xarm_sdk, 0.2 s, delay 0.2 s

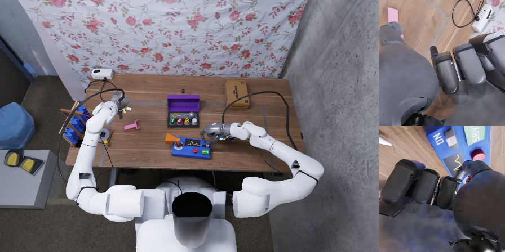R 418 -97 112, -30 19 -94, -87 -45 19, 0, tips -48 -160 222, -50 -164 224, -21 -142 134, -1 -145 130, 17 -145 120. L 559 383 209, 6 54 -84, 99 -10 1, 61, tips -84 133 217, -84 208 217, -35 150 115, -16 152 116, 7 158 113. Camera -142 16 1306, 49 -2 -87, 0 -100 2
right.set_servo_cartesian([417.9, -96.7, 112.2, 168.7, 17.5, -66.0])
right.set_gripper_position(0)
right.move_thumb(-48.2, -159.7, 222.2)
right.move_index(-50.4, -163.6, 223.6)
right.move_middle(-20.5, -141.6, 133.7)
right.move_ring(-0.7, -144.8, 129.9)
right.move_little(17.2, -145.4, 119.6)
left.set_servo_cartesian([559.2, 383.0, 209.4, 179.4, -32.9, 84.3])
left.set_gripper_position(544)
left.move_thumb(-83.7, 132.6, 216.6)
left.move_index(-84.3, 207.7, 216.7)
left.move_middle(-35.4, 149.9, 115.0)
left.move_ring(-15.6, 151.7, 115.9)
left.move_little(7.4, 157.6, 113.5)

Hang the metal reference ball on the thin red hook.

right.set_servo_cartesian([395.6, -101.4, 92.2, 175.3, 7.7, -60.9])
right.move_thumb(-48.6, -159.2, 222.5)
right.move_index(-50.4, -163.4, 223.5)
right.move_middle(-20.6, -141.7, 133.6)
right.move_little(17.2, -145.5, 119.5)
left.set_servo_cartesian([559.5, 329.5, 223.9, 181.4, -20.3, 84.3])
left.set_gripper_position(534)
left.move_index(-84.0, 206.8, 216.8)
left.move_little(7.3, 157.7, 113.4)
